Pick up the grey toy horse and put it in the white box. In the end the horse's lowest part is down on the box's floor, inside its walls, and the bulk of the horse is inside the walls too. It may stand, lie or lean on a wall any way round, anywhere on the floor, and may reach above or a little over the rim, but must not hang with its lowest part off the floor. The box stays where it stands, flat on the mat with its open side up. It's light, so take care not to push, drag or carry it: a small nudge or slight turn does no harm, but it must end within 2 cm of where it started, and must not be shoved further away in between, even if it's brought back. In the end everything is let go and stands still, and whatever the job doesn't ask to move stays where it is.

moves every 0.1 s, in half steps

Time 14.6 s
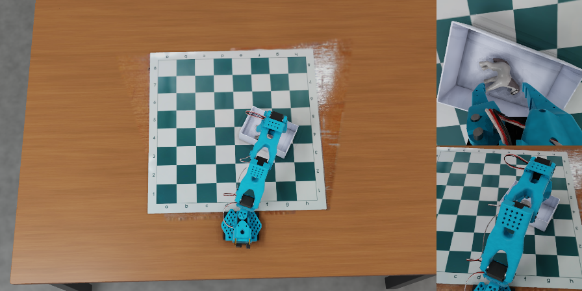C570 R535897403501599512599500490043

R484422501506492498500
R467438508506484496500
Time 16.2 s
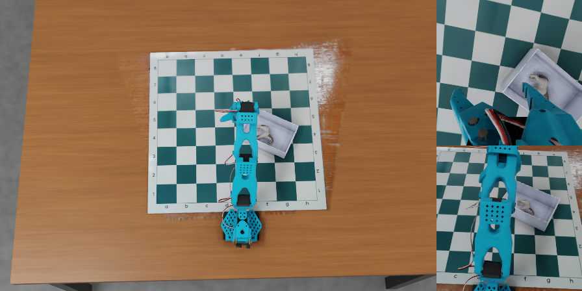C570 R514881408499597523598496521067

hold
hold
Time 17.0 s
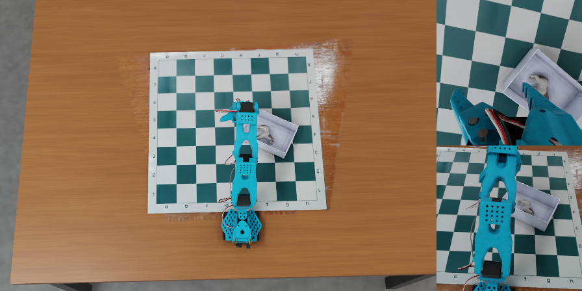C570 R514881408499597523598496521067

hold
hold
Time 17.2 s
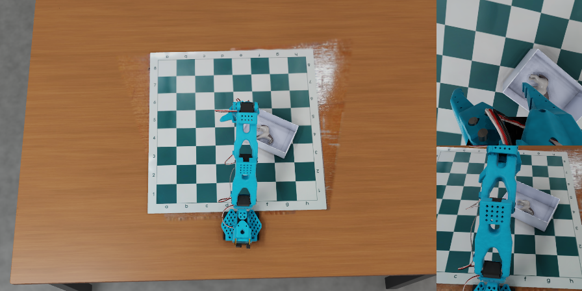C570 R514881408499597523598496521067

done
